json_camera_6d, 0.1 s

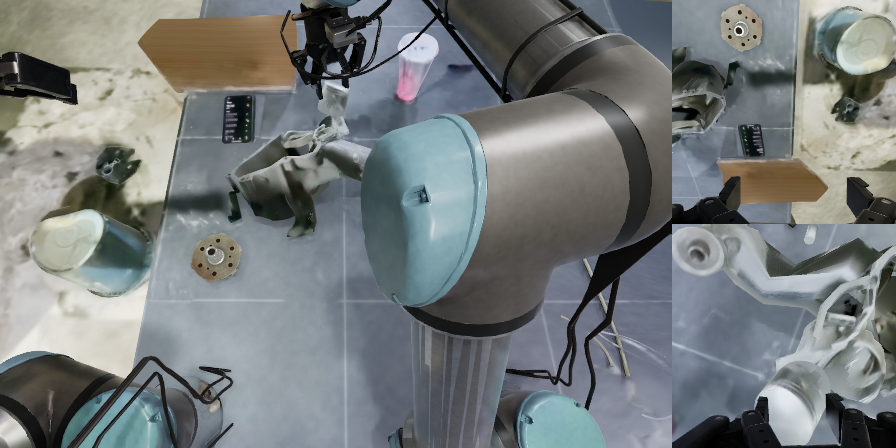R -7 -271 746, 7 53 84, -93 34 -14, 51. L -347 -148 427, -2 -11 99, -100 1 -2, 87. Camera 749, 0 -38 -92
{"right": {"position": [-0.007, -0.271, 0.746], "rotation": [0.364, 0.773, -0.520, -0.929, 0.342, -0.142], "gripper": 0.051}, "left": {"position": [-0.347, -0.148, 0.427], "rotation": [0.005, 0.994, 0.114, -1.000, 0.007, -0.018], "gripper": 0.087}}

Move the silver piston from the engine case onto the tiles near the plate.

{"right": {"position": [-0.004, -0.253, 0.684], "rotation": [0.364, 0.773, -0.519, -0.929, 0.342, -0.143], "gripper": 0.011}, "left": {"position": [-0.347, -0.148, 0.427], "rotation": [0.005, 0.994, 0.114, -1.000, 0.007, -0.018], "gripper": 0.087}}
